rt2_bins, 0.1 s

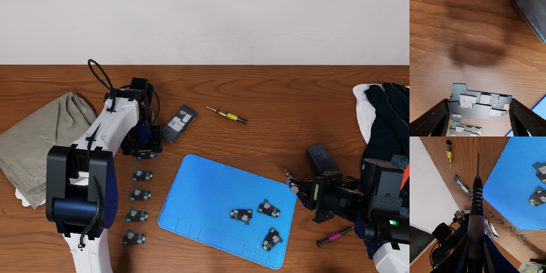R 263 -168 175, 54 60 -58, -77 8 -63, 15. L 398 206 53, -1 0 -100, 9 -100 0, 58. Camera 23 35 837, 48 1 -88, 1 -100 0

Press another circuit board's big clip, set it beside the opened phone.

0 130 119 131 128 127 120 255 129 129 126 128 128 125 129
